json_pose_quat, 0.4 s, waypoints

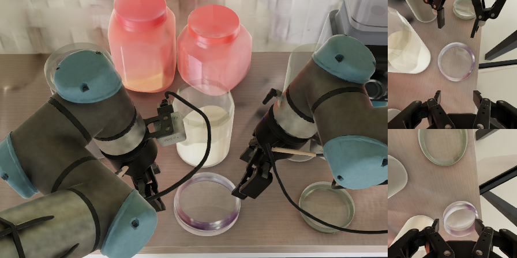R 497 -82 90, 0 39 -92, -97 24 10, 76. L 474 67 86, 4 -22 -97, -99 -15 0, 69. Camera 12 0 861, 61 0 -79, -1 -100 -1
{"right": {"position": [0.497, -0.082, 0.090], "rotation": [0.119, -0.598, 0.777, 0.158], "gripper": 0.076}, "left": {"position": [0.474, 0.067, 0.086], "rotation": [0.072, 0.755, -0.646, 0.087], "gripper": 0.069}}

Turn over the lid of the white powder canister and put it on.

{"right": {"position": [0.497, -0.091, 0.082], "rotation": [0.121, -0.645, 0.741, 0.141]}, "left": {"position": [0.470, 0.063, 0.073], "rotation": [0.070, 0.757, -0.645, 0.080], "gripper": 0.070}}
